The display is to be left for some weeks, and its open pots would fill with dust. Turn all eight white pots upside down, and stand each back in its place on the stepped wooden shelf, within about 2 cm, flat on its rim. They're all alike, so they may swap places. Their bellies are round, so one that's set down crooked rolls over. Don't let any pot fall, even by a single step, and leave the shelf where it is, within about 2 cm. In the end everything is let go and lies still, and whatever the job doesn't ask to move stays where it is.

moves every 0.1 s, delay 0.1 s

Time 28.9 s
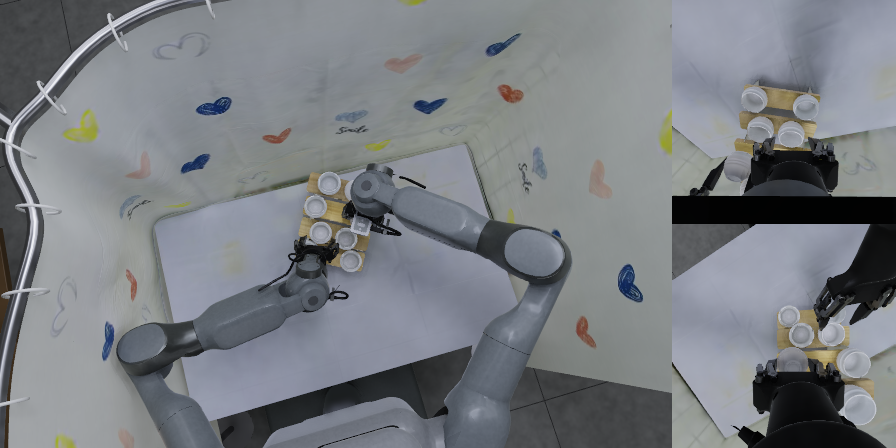C579 R516849323498600499403498525060e592734283 L489856315507586551400503509069e402784240

R499501498501499499493
R500500499500500500493
hold
hold
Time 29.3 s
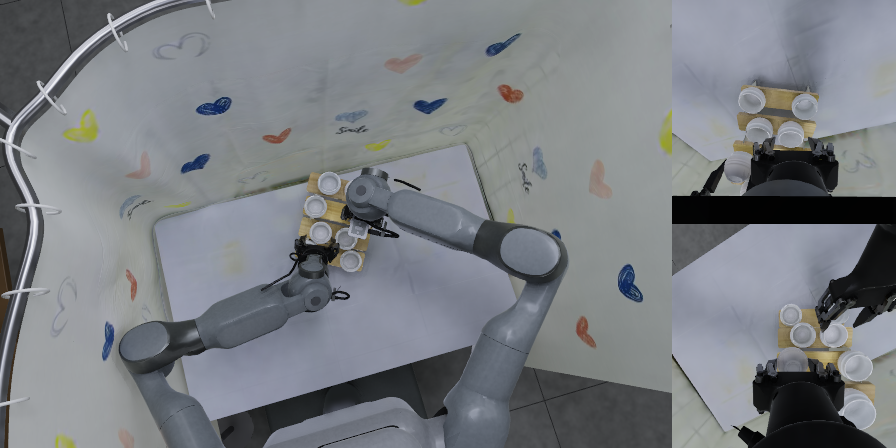C579 R516850323500600501403500523061e590734284 L489857315505586551400501510069e404784241

R500506503 L501507505
R501513507 L502514510
R502517506 L501517509
R502516504 L501516507
R501511502 L500511504
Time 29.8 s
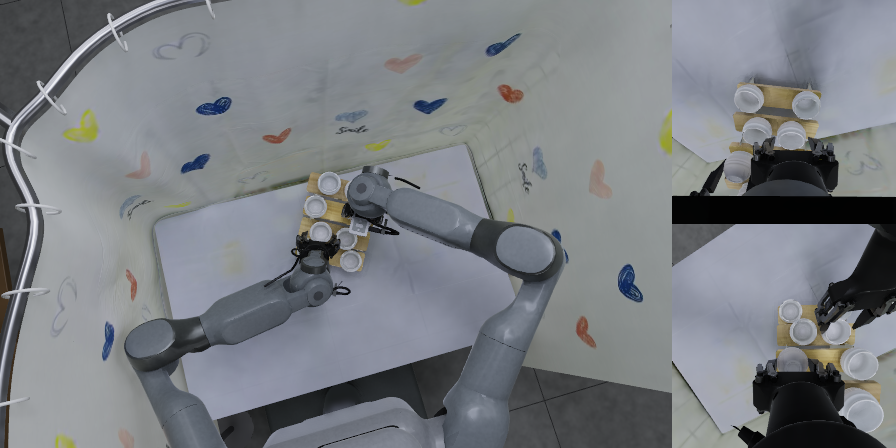C579 R516854326500600501403499523061e589736285 L490861319505585552400500510069e405785242

R501507501 L501507501
R500504500 L501504500
R499502500 L502503499
R499501500500500500514 L501502499500501500484
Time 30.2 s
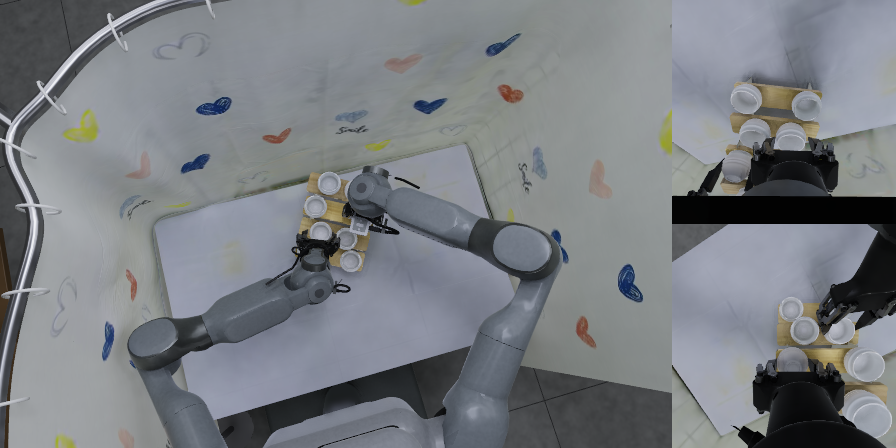C579 R517857326500600501403500523061e588737285 L490864320505585552400500510069e406786242

R499501500500500500511 L501501499500501500484
R500501500500500500507 L500501499500500500490
L500501499500500500494
R499495497 L500494495500500500494
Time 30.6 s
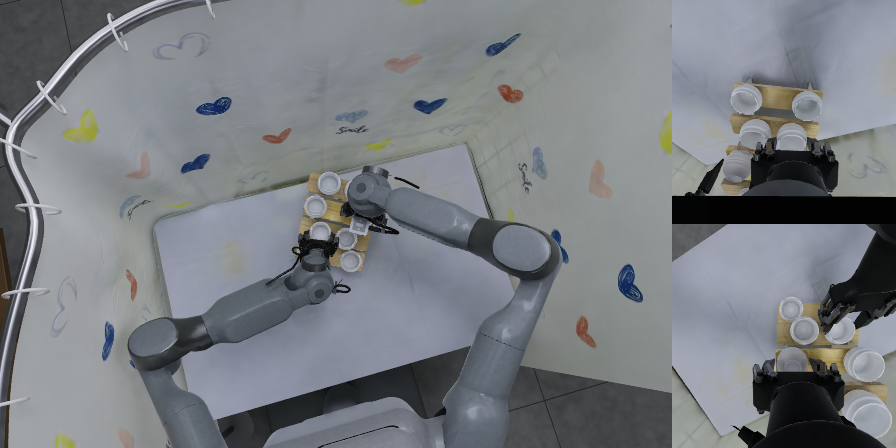C579 R517857326500600501403499523070e588737285 L490864320505585552401500510060e406786242

R498488494 L499488492500500500494
R497479491 L499479489500500499504
R497473490499501502500 L498472488500499498500
R498472490495505506500 L502470488498497493500
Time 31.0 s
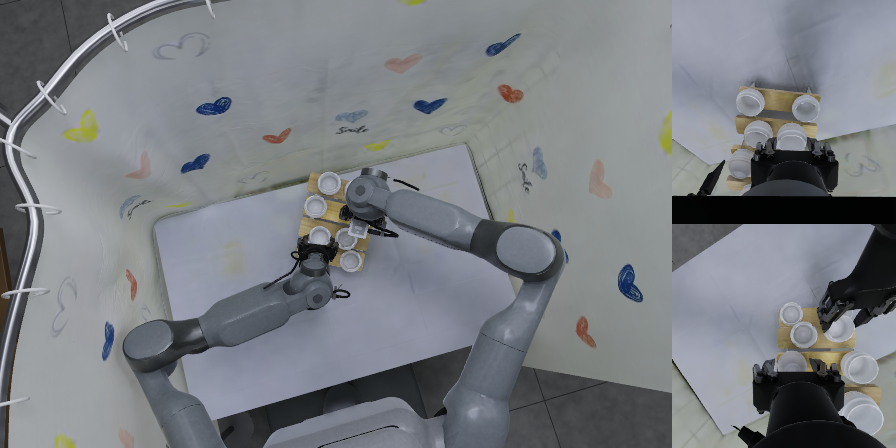C579 R516852323500600500403500523070e590735284 L489859315505586551401500510060e404784241

R501472492492509510500 L505470490496496489500
R507479498491511512500 L507476497496495487500
R510485503491512512500 L510481502496494486500
R514490505490513512506 L513487504495494486500
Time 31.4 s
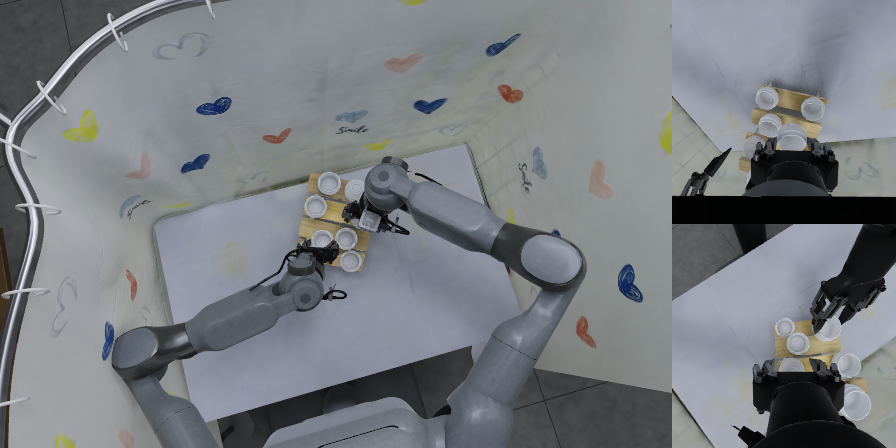C579 R516843319485598489407490535070e599735280 L492849311516588545401517504060e400783239

R515493504489512512506 L516489507494494486500
R519494505489512512500 L518489509494494486500
R519493506490513512500 L520487511495494486500
R520492506490513512500 L522487510495494486500
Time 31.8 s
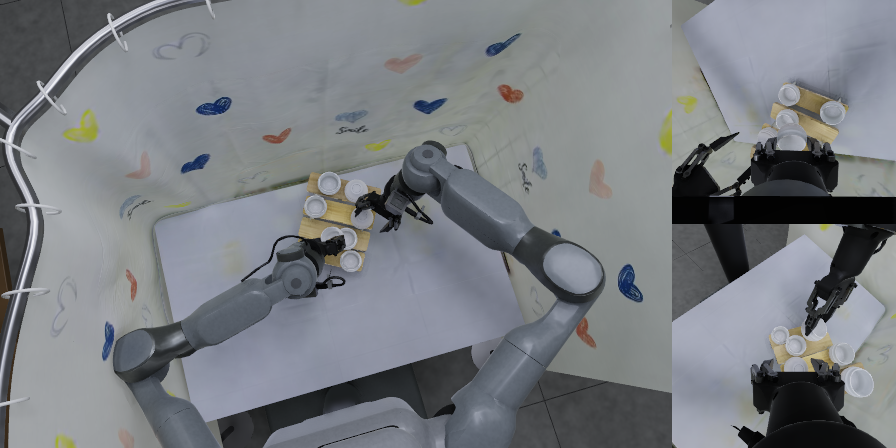C579 R520839320465591478417480552076e608739275 L500845313531587539407536493060e400784238

R520492505489512512500 L521488510494494486500
R519492506489512511500e514507489 L521487510494495486500
R518492506490512511500e512507490 L519487511494494486500e509513499
R517493506490512511500 L518488511494494486500e509514498
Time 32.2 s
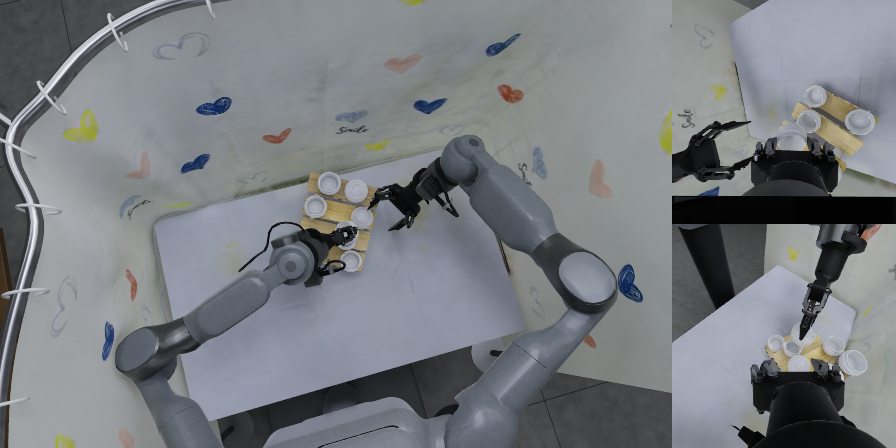C579 R526834322445579472431476568076e614743270 L509840316545582534417553483060e403787239

R516494505489512512500 L517488511494494486500
R514494505489512512500 L514488512494494486500
R513494506489512511500 L513488512494494486500
R512493506490511511500 L510489511494494486500
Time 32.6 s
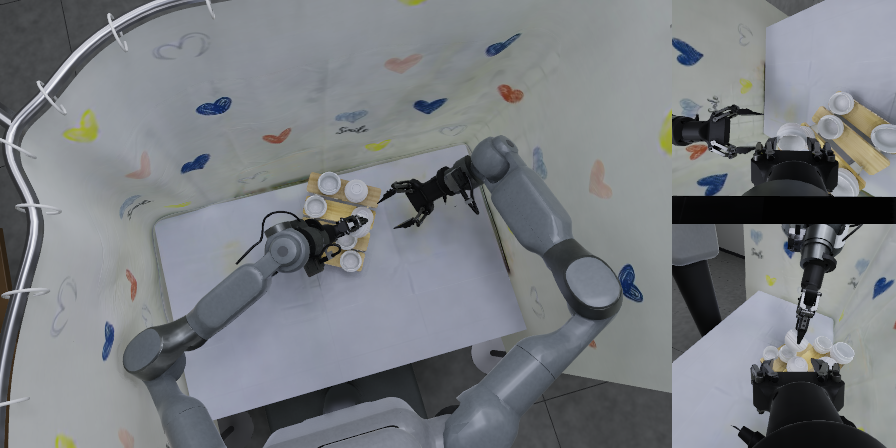C579 R531830324427563472448477582076e618747267 L516835320559575531431566471060e406792238

R510494506490511511500 L510488512495494486500
R509494506489512512500 L507489512494494486500
R508495505489512512500 L507489512494494486500
R508496504489511511500 L505489513494494486500
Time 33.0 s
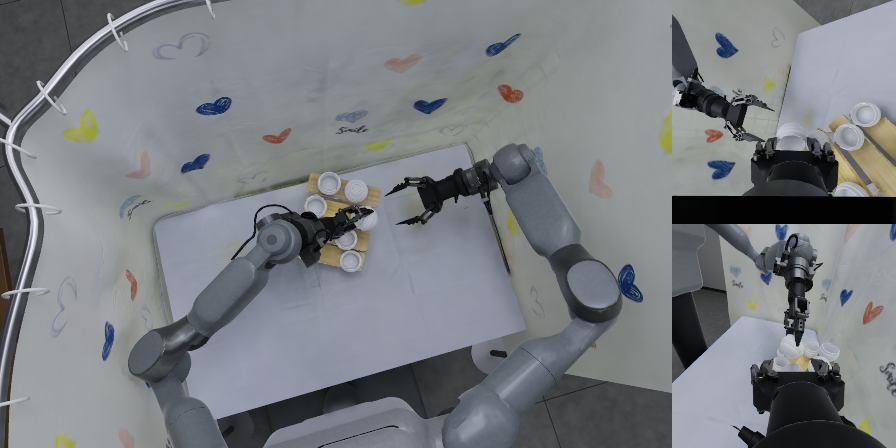C579 R533826327413544477466482592076e620751265 L520831324571564529449576460060e407796236

R507495504489511511500 L506489511494494486500
R505499502494506506500 L502494508497496492500
R504500501494506506500 L502495507497497492500
R500495504492508509500 L503492508496496489500
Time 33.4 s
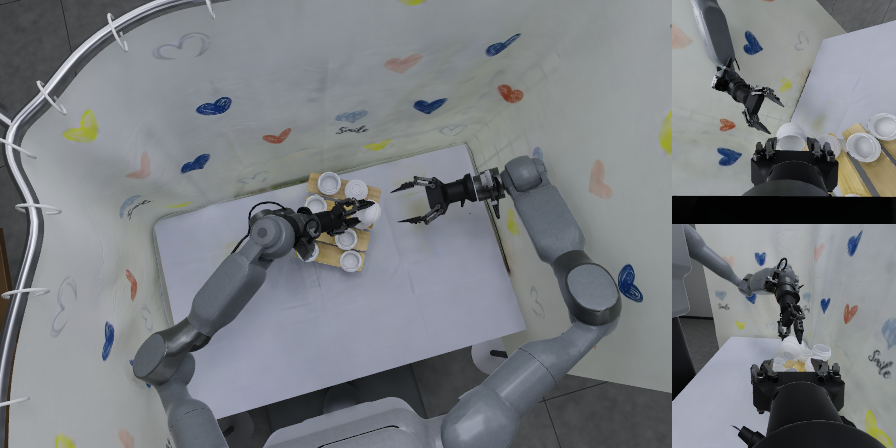C579 R535824329406529484480490598076e622755263 L522827327579554530464579451060e409799235

R502500501493507507500 L501495507496496492500
R501500500494506507500e506512492 L501495506496497492500
R498497501493508508500e506513491 L502493506496496490500
R498499500493507508500 L500496506496496491500
